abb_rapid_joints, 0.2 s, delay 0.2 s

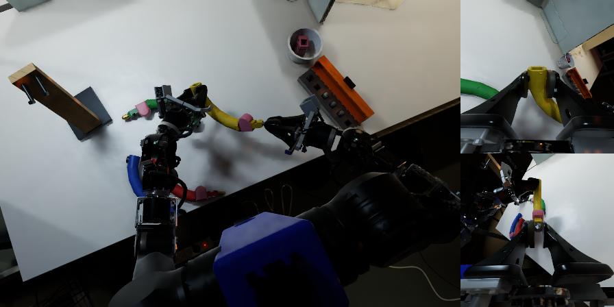R joints -24 43 -10 100 63 26 -6, 229 -155 175, 67 67 -32, 41 -70 -58, 12. L joints -19 -6 28 69 -49 -11 27, 389 -27 138, 60 -68 -41, -41 -71 58, 30. Camera 93 12 919, 14 -6 -99, -41 -91 0
T_ROB_R: MoveAbsJ [-23.8,43.4,-9.7,100.0,63.3,25.7,-6.5], vmax, fine, tool0;
T_ROB_R: g_MoveTo 11.9;
T_ROB_L: MoveAbsJ [-19.3,-6.1,28.2,68.7,-49.0,-11.1,27.4], vmax, fine, tool0;
T_ROB_L: g_MoveTo 29.9;

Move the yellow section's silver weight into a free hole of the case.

T_ROB_R: MoveAbsJ [-25.8,47.2,-9.3,100.0,65.3,26.6,-3.4], vmax, fine, tool0;
T_ROB_R: g_MoveTo 0.0;
T_ROB_L: MoveAbsJ [-19.3,-7.2,27.3,67.2,-49.2,-11.3,27.1], vmax, fine, tool0;
T_ROB_L: g_MoveTo 0.0;
